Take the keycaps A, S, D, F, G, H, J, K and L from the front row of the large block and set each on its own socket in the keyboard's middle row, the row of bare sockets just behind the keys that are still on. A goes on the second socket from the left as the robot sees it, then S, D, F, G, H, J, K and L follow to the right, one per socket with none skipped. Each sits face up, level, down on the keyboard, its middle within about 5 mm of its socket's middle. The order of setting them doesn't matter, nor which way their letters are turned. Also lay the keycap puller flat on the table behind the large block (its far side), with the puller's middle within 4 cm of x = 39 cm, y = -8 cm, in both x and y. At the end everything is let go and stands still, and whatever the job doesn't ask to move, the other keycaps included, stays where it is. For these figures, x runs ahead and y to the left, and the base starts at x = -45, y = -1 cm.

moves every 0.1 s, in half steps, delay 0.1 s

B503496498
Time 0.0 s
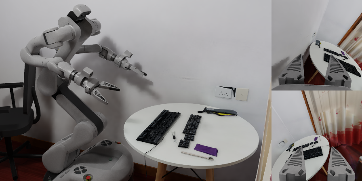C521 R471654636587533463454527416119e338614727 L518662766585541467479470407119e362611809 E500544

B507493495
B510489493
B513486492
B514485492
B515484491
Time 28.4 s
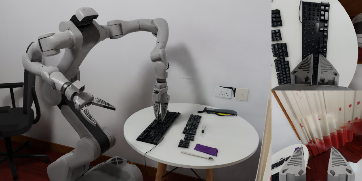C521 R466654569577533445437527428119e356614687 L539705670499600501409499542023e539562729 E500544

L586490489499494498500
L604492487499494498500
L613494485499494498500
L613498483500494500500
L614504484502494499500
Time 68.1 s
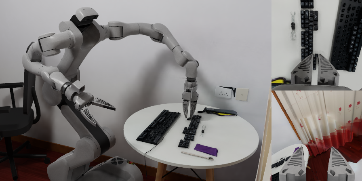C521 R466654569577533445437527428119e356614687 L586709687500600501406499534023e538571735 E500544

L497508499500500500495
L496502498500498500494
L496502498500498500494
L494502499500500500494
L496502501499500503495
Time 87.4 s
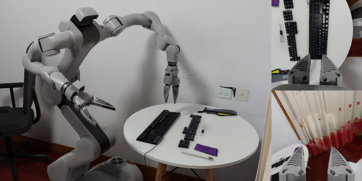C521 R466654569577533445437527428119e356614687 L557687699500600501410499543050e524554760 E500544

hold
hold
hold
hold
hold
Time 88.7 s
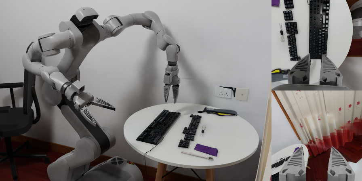C521 R466654569577533445437527428119e356614687 L557687699500600501410499543050e524553760 E500544

done
